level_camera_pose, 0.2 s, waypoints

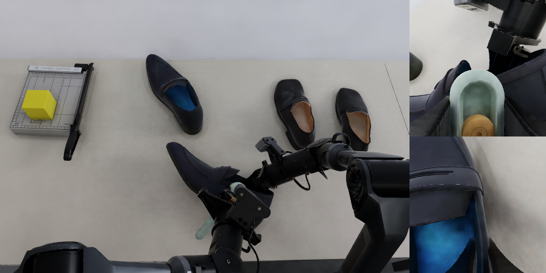R 135 815 287, -78 61 -14, 50 75 44, 7. L 94 720 225, 22 62 75, 75 39 -54, 42. Camera 859, 3 88 47, 100 -4 0
R534704322422561486550575544007 L524680306522562575575539446042

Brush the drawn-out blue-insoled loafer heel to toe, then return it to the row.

R534704322422561486550575544000 L530682302524560576571543444000
